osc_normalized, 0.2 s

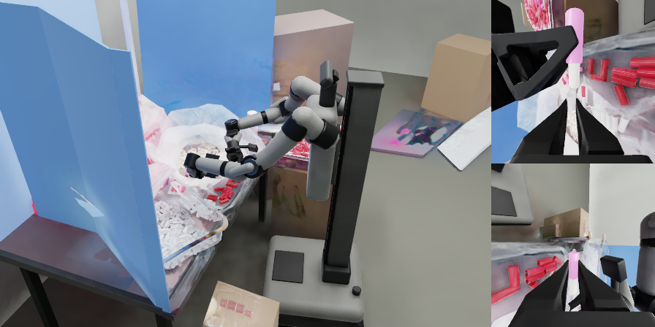R 345 -43 133, -25 83 -50, 11 54 83, 14. L 424 -70 122, -33 -77 -55, 11 55 -83, 13. Camera 78 1514 1246, 12 -82 -56, -99 -14 0

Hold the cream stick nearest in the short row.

[-0.001, 0.004, 0.000, 0.000, 0.000, 0.000, 1.00, 0.005, 0.010, 0.006, 0.004, 0.002, 0.004, 1.00]
